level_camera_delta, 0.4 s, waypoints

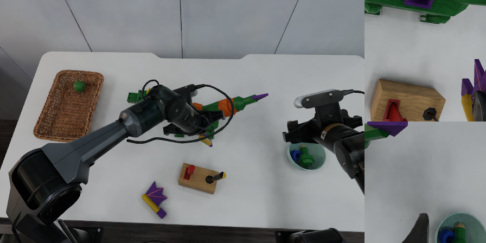R 306 579 283, 7 77 63, 97 -21 15, 81. L 39 650 293, 37 92 13, 92 -38 10, 4. Camera 855, -2 90 44, 100 3 0

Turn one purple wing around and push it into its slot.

R500500500500500500501 L492513502536558535496
